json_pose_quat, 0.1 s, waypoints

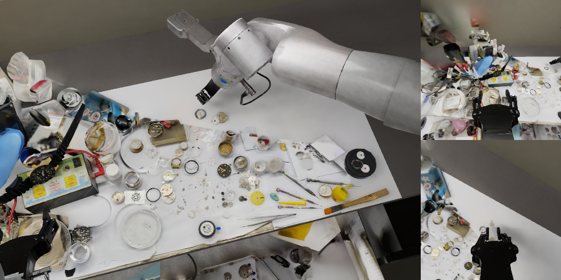R 608 -99 44, 31 10 -95, 30 -96 0, 24. L 460 311 159, 81 -10 -58, -14 -99 -2, 70. Camera 194 105 847, 36 -18 -92, -45 -90 0
{"right": {"position": [0.608, -0.099, 0.044], "rotation": [0.026, -0.975, -0.147, -0.163], "gripper": 0.024}, "left": {"position": [0.460, 0.311, 0.159], "rotation": [0.020, 0.887, -0.067, 0.456], "gripper": 0.070}}

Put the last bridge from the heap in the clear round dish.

{"right": {"position": [0.615, -0.094, 0.035], "rotation": [0.025, -0.975, -0.148, -0.163]}}
